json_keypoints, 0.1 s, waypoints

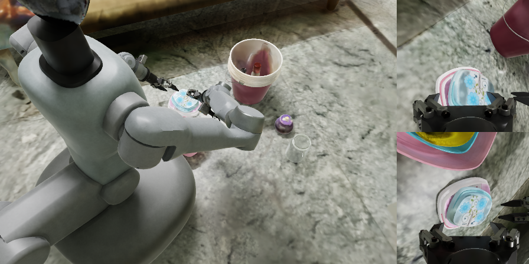R 491 116 109, 16 61 -78, -36 77 53, 90. L 465 253 85, 50 -44 -75, 15 -81 57, 92. Camera -167 -532 1332, 37 36 -86, 69 -73 0
{"right": {"points": [471.6, 42.9, 202.5, 510.3, 73.7, 80.1, 471.0, 158.4, 138.6]}, "left": {"points": [404.8, 305.6, 174.8, 473.5, 208.1, 117.4, 456.9, 298.2, 53.4]}}

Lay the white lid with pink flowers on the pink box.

{"right": {"points": [474.9, 40.5, 188.3, 513.9, 72.7, 65.8, 472.6, 157.8, 126.7]}, "left": {"points": [404.3, 306.9, 174.7, 473.1, 208.9, 118.5, 457.1, 298.1, 53.7]}}
